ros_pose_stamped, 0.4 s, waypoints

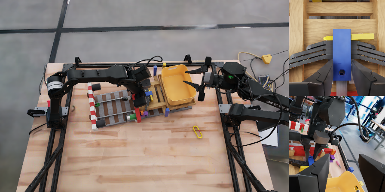R 115 -187 291, 29 94 -18, 89 -20 41, 35. L 124 6 109, 7 -38 -92, -98 -20 1, 22. Camera -315 -10 1017, 43 1 -90, -1 -100 -1
right_pose: {position: {x: 0.1148, y: -0.1868, z: 0.2914}, orientation: {x: -0.506, y: -0.576, z: -0.586, w: 0.261}}
right_gripper: {position: 0.0350}
left_pose: {position: {x: 0.1235, y: 0.0059, z: 0.1095}, orientation: {x: 0.759, y: -0.620, z: 0.150, w: 0.129}}
left_gripper: {position: 0.0216}

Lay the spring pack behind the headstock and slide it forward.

right_pose: {position: {x: 0.1147, y: -0.1867, z: 0.2915}, orientation: {x: -0.506, y: -0.576, z: -0.586, w: 0.261}}
right_gripper: {position: 0.0359}
left_pose: {position: {x: 0.1234, y: 0.0061, z: 0.1095}, orientation: {x: 0.759, y: -0.620, z: 0.150, w: 0.129}}
left_gripper: {position: 0.0323}
